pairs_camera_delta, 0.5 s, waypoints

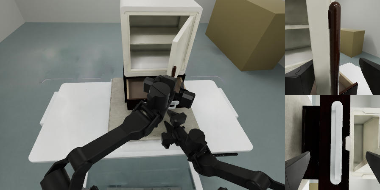R 115 104 715, -44 -63 64, 1 -71 -70, 84. L 123 -53 600, 45 -62 64, 89 35 -29, 60. Camera 778, 3 -70 -71

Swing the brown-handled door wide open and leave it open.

R: position x=+0 y=+0 z=+0 rotation rx=-0.4 ry=-0.2 rz=+0.1 grip=+2 | L: position x=+25 y=+8 z=-7 rotation rx=+0.1 ry=-0.1 rz=-0.5 grip=+1
